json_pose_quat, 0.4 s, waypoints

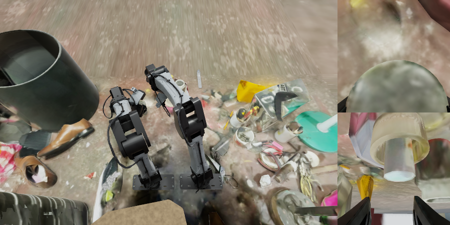R 412 -19 174, 31 -56 -77, 87 50 -2, 43. L 388 196 78, 51 -32 -80, -49 -87 4, 64. Camera -123 26 923, 49 1 -87, -1 -100 -2
{"right": {"position": [0.412, -0.019, 0.174], "rotation": [0.288, 0.468, 0.816, -0.176], "gripper": 0.043}, "left": {"position": [0.388, 0.196, 0.078], "rotation": [0.099, 0.918, -0.233, 0.304], "gripper": 0.064}}

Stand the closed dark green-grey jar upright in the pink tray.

{"right": {"position": [0.387, -0.049, 0.204], "rotation": [0.293, 0.471, 0.815, -0.170], "gripper": 0.042}, "left": {"position": [0.398, 0.176, 0.158], "rotation": [0.086, 0.911, -0.239, 0.324], "gripper": 0.048}}
